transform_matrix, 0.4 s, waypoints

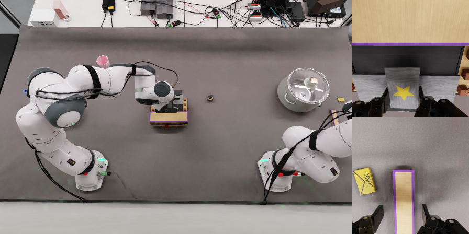R 176 -943 13, -1 1 -100, 3 100 1, 65. L 367 83 97, 31 -4 -95, -2 100 -4, 47. Camera -154 26 1214, 34 1 -94, 1 -100 -1
right matrix: -1.000 0.028 -0.006 0.176 0.028 1.000 0.006 -0.943 0.006 0.006 -1.000 0.013; gripper: 0.065
left matrix: -0.949 -0.015 0.314 0.367 -0.028 0.999 -0.036 0.083 -0.313 -0.043 -0.949 0.097; gripper: 0.047

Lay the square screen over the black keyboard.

right matrix: -1.000 0.028 -0.004 0.175 0.028 1.000 0.005 -0.940 0.004 0.005 -1.000 0.016; gripper: 0.024
left matrix: -0.949 -0.021 0.314 0.370 -0.032 0.999 -0.030 0.084 -0.313 -0.039 -0.949 0.096; gripper: 0.064
